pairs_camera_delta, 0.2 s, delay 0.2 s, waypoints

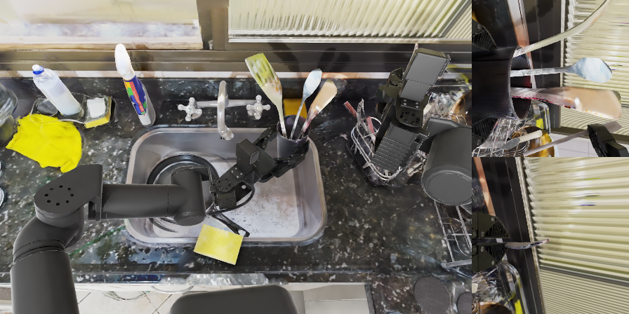R 367 -175 656, 40 -62 68, 92 32 -25, 6. L 158 -58 785, 75 -58 32, 66 63 -42, 73. Camera 1015, 1 -44 -90

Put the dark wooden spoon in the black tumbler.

R: position x=-41 y=+5 z=-35 rotation rx=+3.2 ry=-3.0 rz=-5.6 grip=-6 | L: position x=+0 y=+0 z=+0 rotation rx=+0.1 ry=+0.0 rz=+0.0 grip=-23
